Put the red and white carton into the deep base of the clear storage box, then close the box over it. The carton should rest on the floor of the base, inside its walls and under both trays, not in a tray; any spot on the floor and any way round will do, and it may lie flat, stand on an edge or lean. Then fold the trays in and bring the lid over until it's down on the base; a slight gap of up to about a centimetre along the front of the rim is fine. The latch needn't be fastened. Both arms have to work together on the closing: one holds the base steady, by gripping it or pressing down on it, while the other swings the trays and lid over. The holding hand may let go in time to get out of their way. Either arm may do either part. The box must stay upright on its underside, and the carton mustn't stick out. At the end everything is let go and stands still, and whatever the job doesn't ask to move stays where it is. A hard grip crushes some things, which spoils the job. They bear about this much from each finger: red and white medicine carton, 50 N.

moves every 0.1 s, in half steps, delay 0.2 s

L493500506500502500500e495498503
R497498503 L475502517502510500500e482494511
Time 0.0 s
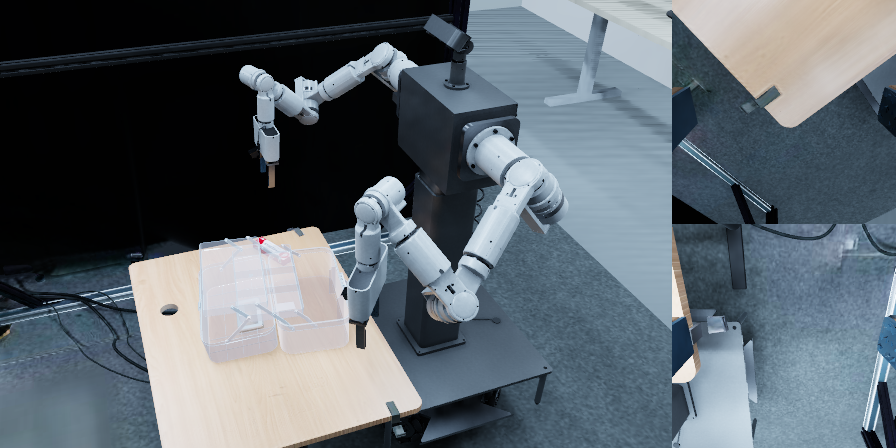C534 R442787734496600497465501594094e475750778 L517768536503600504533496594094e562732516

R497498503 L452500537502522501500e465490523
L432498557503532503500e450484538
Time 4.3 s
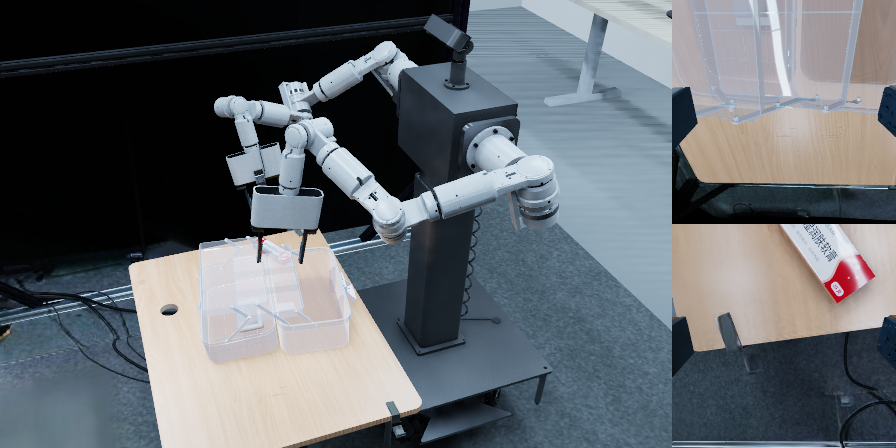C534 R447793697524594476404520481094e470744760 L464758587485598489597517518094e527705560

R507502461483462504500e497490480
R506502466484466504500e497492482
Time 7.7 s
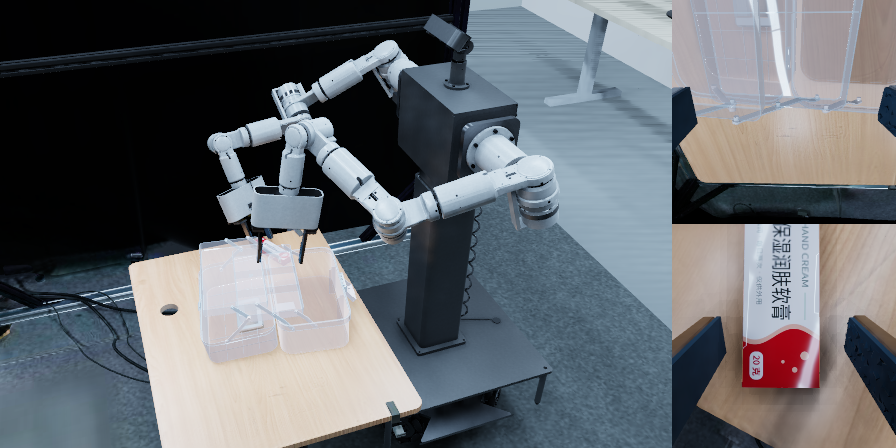C534 R442815683534589469433500425060e470739746 L464758587485598489597517518094e527705560

R500500500500500500494
R500500500500500500489
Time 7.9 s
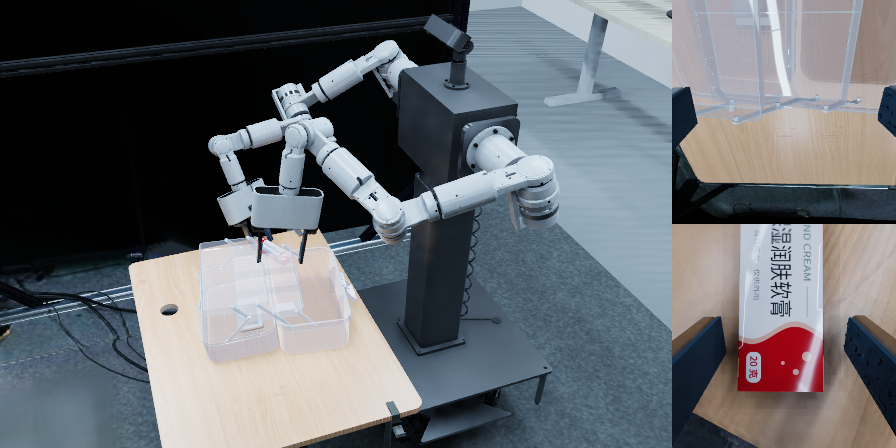C534 R442817683534589469433500426059e470739746 L464758587485598489597517518094e527705560

R500500498500500500489
R500500500500500500489
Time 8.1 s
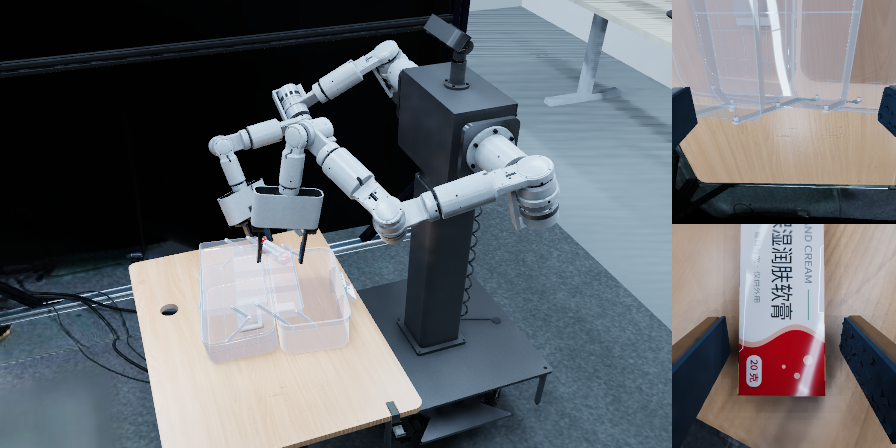C534 R442817683534589469433500426054e470739746 L464758587485598489597517518094e527705560

R500500500500500500489
R500500500500500500489
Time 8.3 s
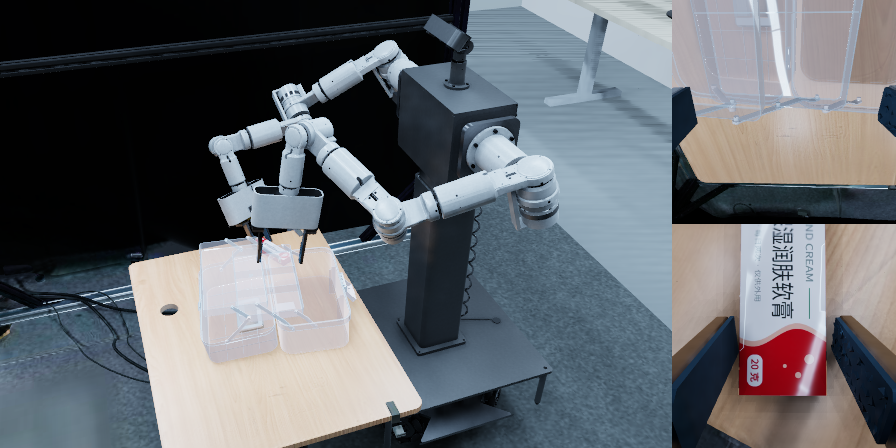C534 R442817683534589469433500426046e470739746 L464758587485598489597517518094e527705560

R500500500500500500489
R500500500500500500489
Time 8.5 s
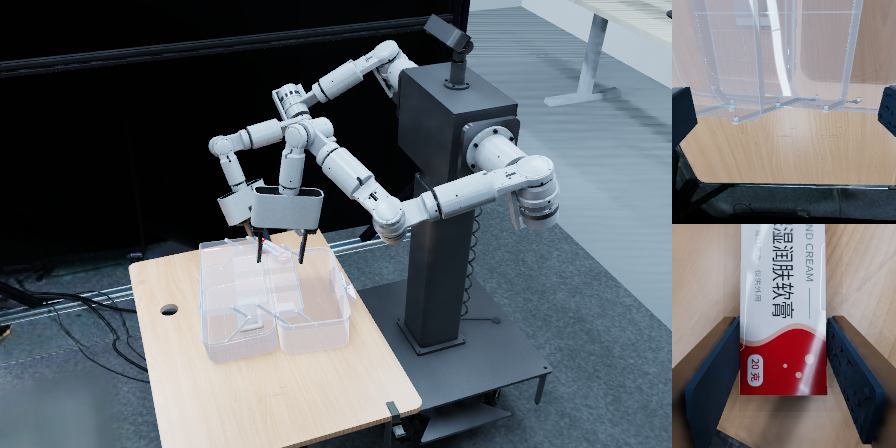C534 R442817683534589469433500426039e470739746 L464758587485598489597517518094e527705560

R500500500500500500491
R500500500500500500491
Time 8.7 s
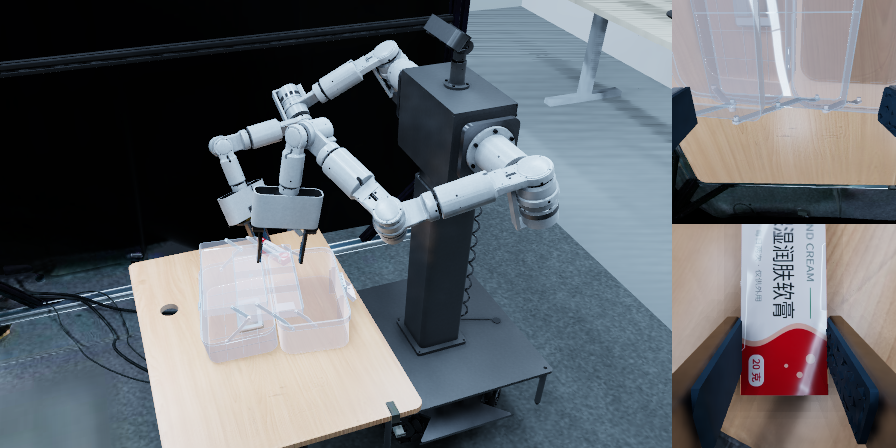C534 R442817683534589469433500426037e470739746 L464758587485598489597517518094e527705560

R500500500500500500494
R500500500500500500494
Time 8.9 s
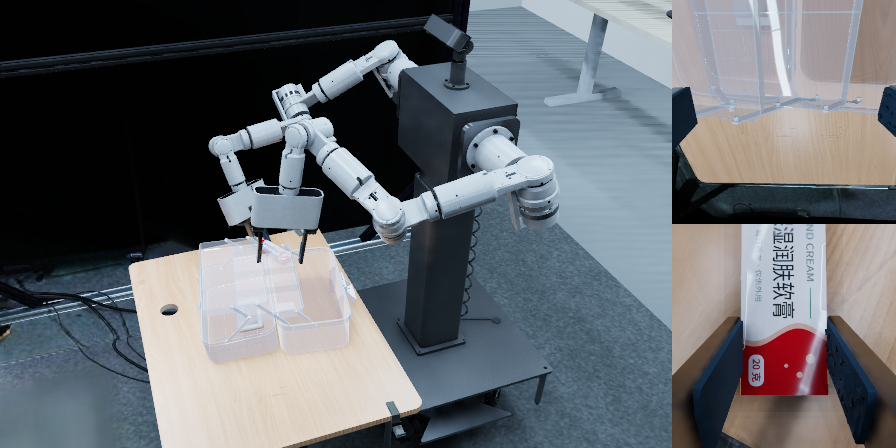C534 R442817683534589469433500426036e470739746 L464758587485598489597517518094e527705560

R502476500500500500494
R502454500500500500504
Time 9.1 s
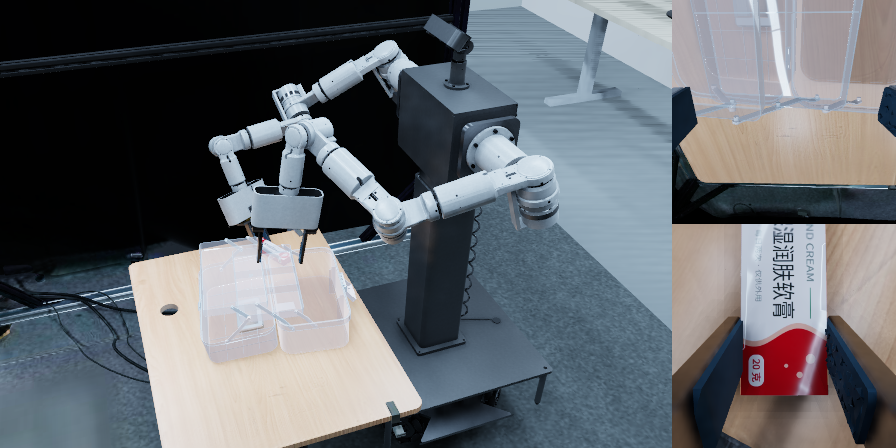C534 R442817683534589469433500426036e470739746 L464758587485598489597517518094e527705560

R520434497500502500500
R537420493500504502500
